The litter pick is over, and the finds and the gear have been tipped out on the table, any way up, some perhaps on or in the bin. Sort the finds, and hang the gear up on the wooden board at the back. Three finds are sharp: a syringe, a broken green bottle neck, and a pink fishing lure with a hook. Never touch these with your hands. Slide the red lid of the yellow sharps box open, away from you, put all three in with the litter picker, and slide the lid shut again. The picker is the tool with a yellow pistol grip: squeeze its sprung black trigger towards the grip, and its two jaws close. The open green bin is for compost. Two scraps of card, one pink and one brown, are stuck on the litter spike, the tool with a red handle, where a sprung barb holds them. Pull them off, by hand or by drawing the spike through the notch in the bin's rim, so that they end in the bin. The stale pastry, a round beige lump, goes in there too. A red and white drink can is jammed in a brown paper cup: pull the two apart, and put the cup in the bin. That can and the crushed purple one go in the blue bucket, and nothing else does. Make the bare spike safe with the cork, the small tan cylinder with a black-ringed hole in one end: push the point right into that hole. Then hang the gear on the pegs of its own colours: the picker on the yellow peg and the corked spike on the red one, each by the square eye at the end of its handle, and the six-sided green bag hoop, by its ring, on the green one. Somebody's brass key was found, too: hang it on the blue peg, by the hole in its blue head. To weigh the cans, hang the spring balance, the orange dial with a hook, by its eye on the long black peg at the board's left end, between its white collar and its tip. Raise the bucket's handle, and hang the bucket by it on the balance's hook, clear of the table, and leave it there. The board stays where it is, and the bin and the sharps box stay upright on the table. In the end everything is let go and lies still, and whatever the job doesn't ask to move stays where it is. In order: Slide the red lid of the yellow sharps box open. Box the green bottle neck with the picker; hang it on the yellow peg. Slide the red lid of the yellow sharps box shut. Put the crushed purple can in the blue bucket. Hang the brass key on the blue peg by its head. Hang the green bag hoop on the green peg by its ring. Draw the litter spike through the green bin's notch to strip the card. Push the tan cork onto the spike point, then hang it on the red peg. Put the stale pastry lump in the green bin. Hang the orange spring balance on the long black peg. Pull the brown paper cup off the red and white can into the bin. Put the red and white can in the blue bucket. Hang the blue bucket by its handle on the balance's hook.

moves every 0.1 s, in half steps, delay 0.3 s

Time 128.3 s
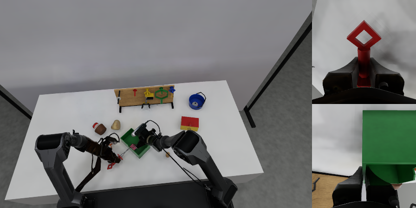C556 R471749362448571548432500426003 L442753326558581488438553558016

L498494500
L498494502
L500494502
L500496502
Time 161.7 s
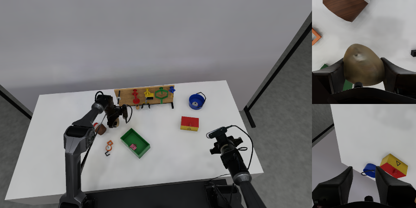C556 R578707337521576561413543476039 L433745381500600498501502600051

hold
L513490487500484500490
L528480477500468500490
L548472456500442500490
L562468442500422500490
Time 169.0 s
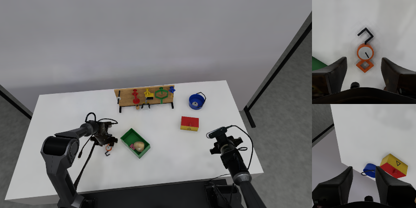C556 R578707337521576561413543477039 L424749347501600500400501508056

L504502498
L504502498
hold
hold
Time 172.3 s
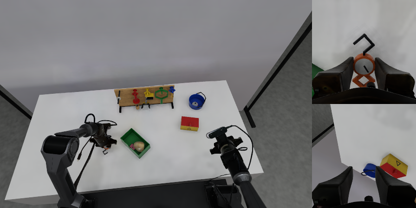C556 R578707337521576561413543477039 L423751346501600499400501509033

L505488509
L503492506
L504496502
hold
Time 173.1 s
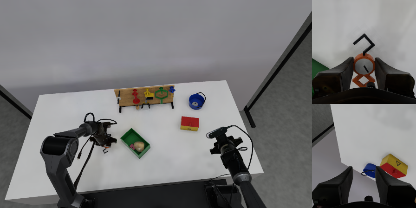C556 R578707337521576561413543477039 L424749347502600500400502508033

L531460549554490481490
L540446568571486477490
L544428585584486480490
L545418593592486485490
L545408599595484495490
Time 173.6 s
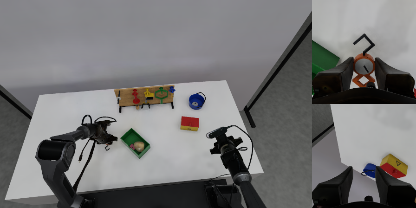C556 R578707337521576561413543477039 L428743353510597523401509505033

L541402598596482501490
L533398596595478513490
L527402591591474517490
L519426576572476521490
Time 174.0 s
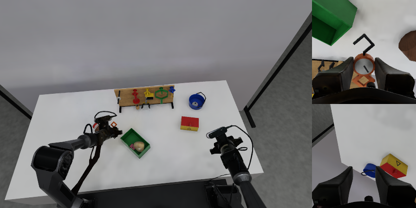C556 R578707337521576561413543477039 L437730369513572568401513505033

L512440567561478518490
L501460554539484512490
L496478544523490508490
L493492529512494505490
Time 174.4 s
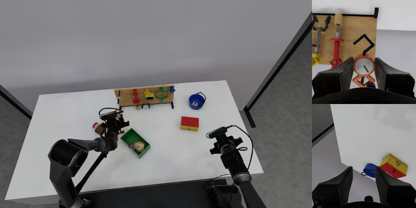C556 R578707337521576561413543477039 L442717383498537593400503496033

L492498519508496505490
L491500511506496503490
L489498507
L489496507
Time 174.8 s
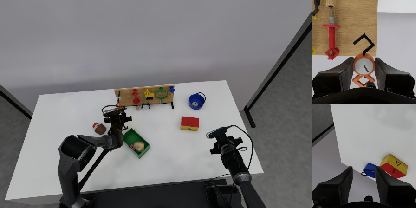C556 R578707337521576561413543477039 L443715388494530595400501494033

L489496507
L489496505
L492496503
L494498501
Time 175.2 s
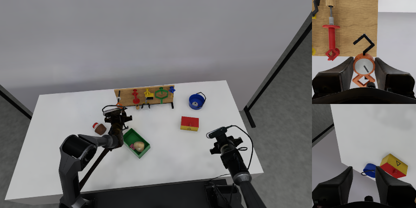C556 R578707337521576561413543477039 L443715389494529596400501494033

L496500502
hold
hold
hold
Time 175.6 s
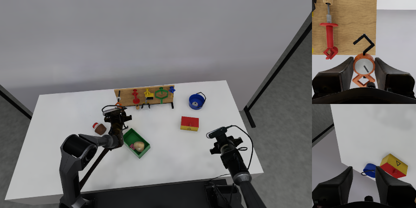C556 R578707337521576561413543477039 L442715389493527596400500493033

hold
L500500502
L498500504
L497500508
L499500510
L501502510
L503506510
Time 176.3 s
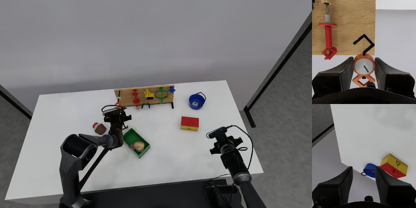C556 R578707337521576561413543477039 L442715390492527596400500492033

L503508514
L504508520
L504508522
L504510524
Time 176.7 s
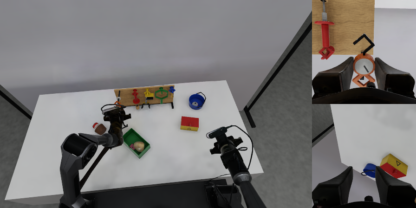C556 R578708337521576561413543477039 L441715392491526596400501491033

L504510518
L505510513
L505508507
L506506503
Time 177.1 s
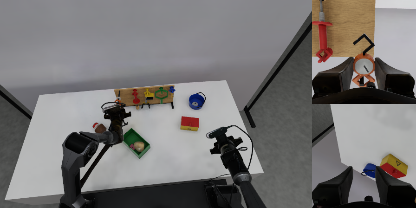C556 R578708337521576561413543477039 L441716396491526596400501491033

L508506501
L508506501
L508504501
L508504499
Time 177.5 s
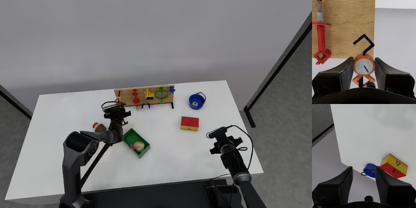C556 R578708337521576561413543477039 L440716397491526596400501491033

L506504499
L504502500
hold
hold
hold
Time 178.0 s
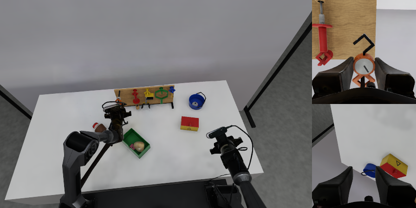C556 R578708337521576561413543477039 L441717397492527596400501492033

hold
L500500500500500500514
L500500500500500500514
L500498500500500500509
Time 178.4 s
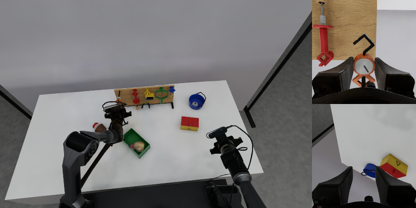C556 R578708337521576561413543477039 L441717397493528596400501492033

hold
hold
hold
hold
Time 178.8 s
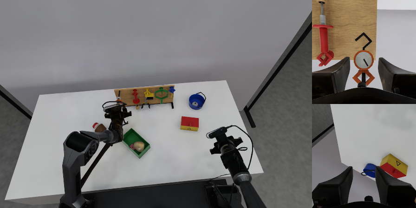C556 R578708337521576561413543477039 L441717397493527596400500492046

hold
hold
hold
L501498488
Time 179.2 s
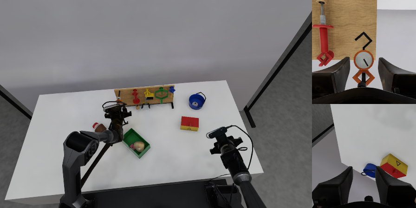C556 R578708337521576561413543477039 L441717397493528596400500492046

L505498474
L502496456498500498500
L504496442498500496500
L493498443492502479506
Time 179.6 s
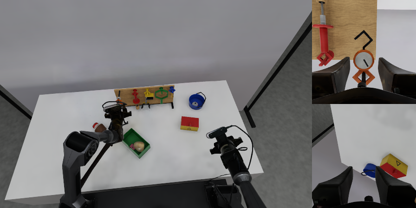C556 R578708337521576561413543477039 L441717396493528596400500493046

L483500450485502464506
L467512463469500445511
L457524470456500433508
L449542471443492430512
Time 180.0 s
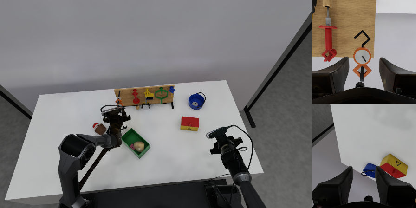C556 R578708337521576561413543477039 L441715388497532595401508494051

L445554467434486433509
L441568464425474448512
L437574464421466462508
L453570465430470479508
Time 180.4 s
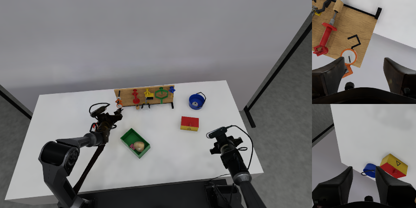C556 R578708337521576561413543477039 L432720383509556583411541482067

L457560472444468493505
L445576468439460508500
L429584469437452526500
L427588467438448536500
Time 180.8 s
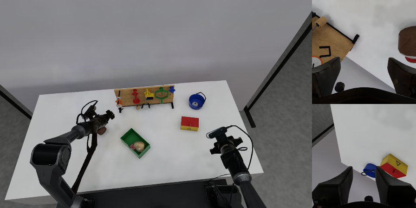C556 R578708337521576561413543477039 L424729379509581558424543452079

L445570470455458534500
L462550476469468529500
L483528484484484519500
L495514489491492509500
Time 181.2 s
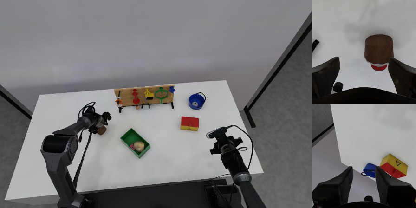C556 R578708337521576561413543477039 L412742375483594529436511424079

L503508492496496504500
L505508494
L505508494
L505508494
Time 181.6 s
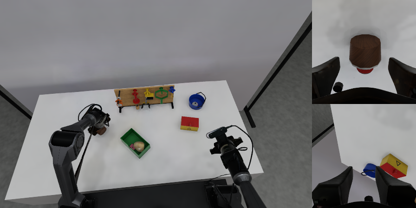C556 R578708337521576561413543477039 L409744374475594522440503420079

L505508494
L502504496
hold
hold
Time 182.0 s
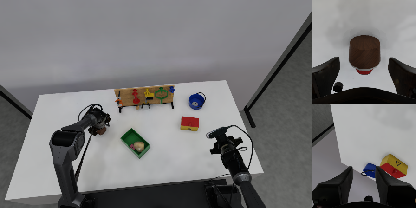C556 R578708337521576561413543477039 L410744373474594521441502420079

hold
hold
hold
hold
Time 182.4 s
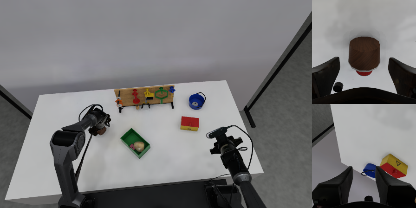C556 R578708337521576561413543477039 L410745373474594521441502419079

L498510502
L496520502
L494534503
L491542507
L491542509
L489540509
L491530509
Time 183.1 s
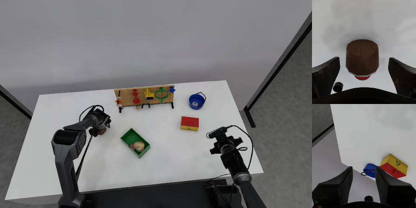C556 R578708337521576561413543477039 L409749373473594519441499420079

L491522507
L493510507
L495504508
L495502506
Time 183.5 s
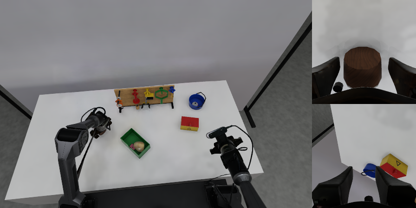C556 R578708337521576561413543477039 L408755373473594519440499420079

L497500506
L497500506
L495500506
L496500504
L498500504
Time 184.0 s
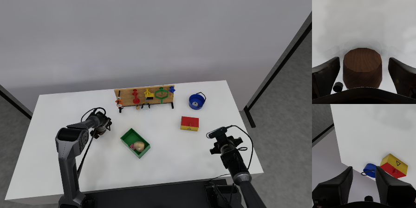C556 R578708337521576561413543477039 L408755373473594520440500420079

hold
hold
hold
hold
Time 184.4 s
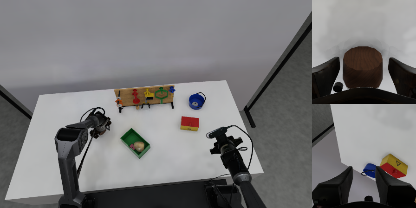C556 R578708337521576561413543477039 L408755374473594520441501419079

L500500500500500500465
L500500500500500500465
L500486500500500500479
L500472500500500500483
L500452500500500500483
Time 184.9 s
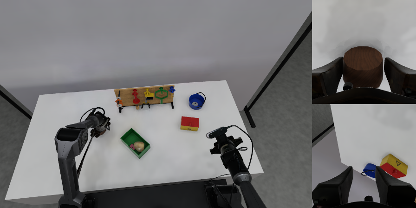C556 R578708337521576561413543477039 L408755374473594520441501419062

L500432502502500500483
L500434502
L500444502
L502464498
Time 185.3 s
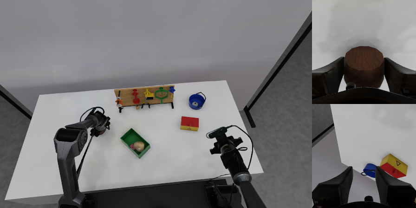C556 R578708337521576561413543477039 L408751374474594521440501420062

L502476498
L502484498
L502486500
L502486500
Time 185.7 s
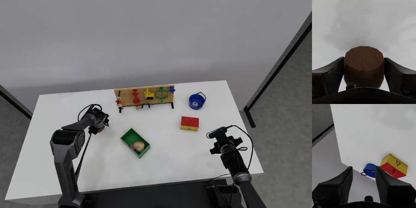C556 R578708337521576561413543477039 L407746374474594521440501420062

L502486500
L502486500
L502490500
L504496500
hold
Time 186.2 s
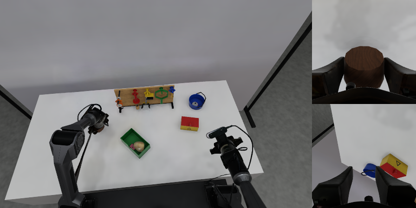C556 R578708337521576561413543477039 L407745374474594521441501419062

hold
hold
hold
hold
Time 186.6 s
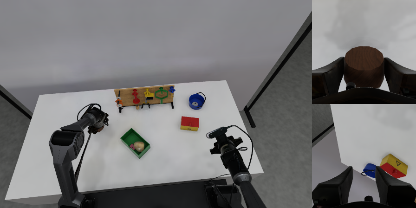C556 R578708337521576561413543477039 L408744374474594521441501420062

hold
R471504505491496509505 L525492494502514498490
R443506510484494521505 L547482489506530499490
R398514516468492539509 L589472475515554495490
R366518519457490554507 L618466467519570494490
R341522519449490567511 L636464461525582492490
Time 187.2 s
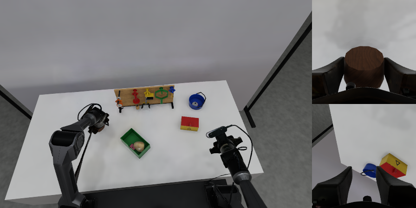C556 R575708338517579559411538475043 L410743373475594523437502423062

R329522518444490575508 L645464460527588493490
R328518517444492581509 L649468458529588489490
R328512517445492585506 L651470456529588487490
R335506518449494586500 L653474453530588485490
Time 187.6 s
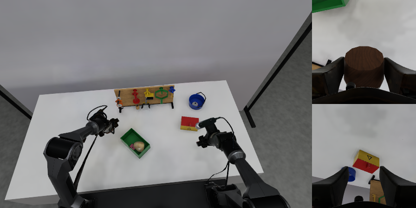C556 R553712343486592536405498468057 L431736367493591540412513455062

R341502519454496584500 L656476451530586485490
R380496516467500567500 L656480449528584481490
R411492509477500552500 L658484447528582479490
R447490503489498529500 L658488443526582476490
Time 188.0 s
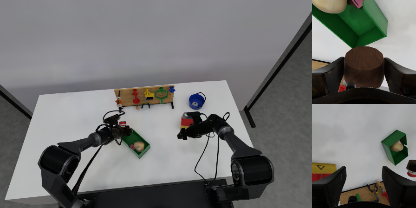C556 R526715347443582508419447475062 L455732360522583551403524503062

R472492497496496516500 L659496439524580476490
R487494493499494506500 L649506436520574476490
R491494491500494504500 L641508439518570476490
R491494489500494504500 L611502455516554477490
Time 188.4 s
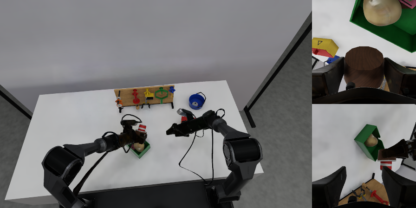C556 R516715350428569503431429484062 L481729353553571546418531547062

R493496489500494504500 L582498466512540481490
R493496491 L546498478507522487490
R495498493 L525498488503512490490
R498500496 L515498493503508494490
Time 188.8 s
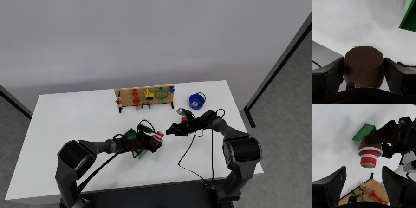C556 R515715350427568502432428483062 L500730345572562531440533573062

L511498495501504494490
L509498495501504494490
L509498495500504496490
L506498497
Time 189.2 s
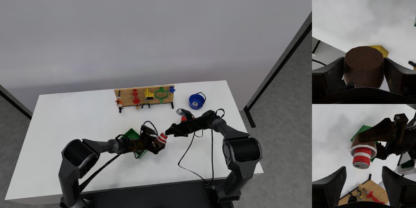C556 R515715349426568501433428482062 L502730344574560530443533575062

L504500498
hold
hold
hold
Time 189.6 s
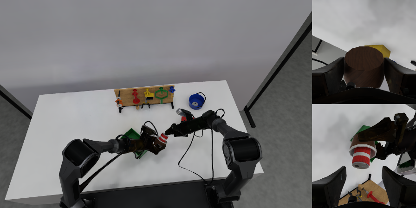C556 R515715349426568501433428482062 L503730344576559529445534576062

hold
R492508499
R484516500498502502500
R474528501497504506500
R467538505497506506500
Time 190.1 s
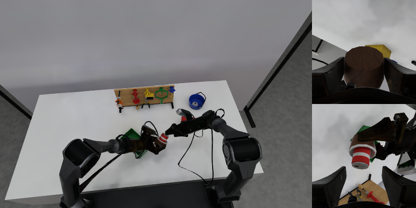C556 R515715349426568501433428482062 L503730344576559529445534576062

R465542509497506506500
R465542511497506506500
R473532509500506504500
R481524508
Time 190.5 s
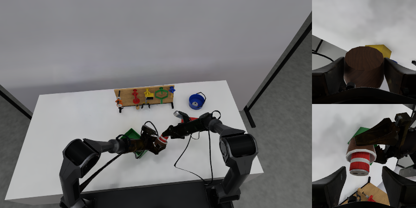C556 R510719348424565500436425485062 L503730344576559528445534576062

R491514507
R497508506
R502506504
R502504502
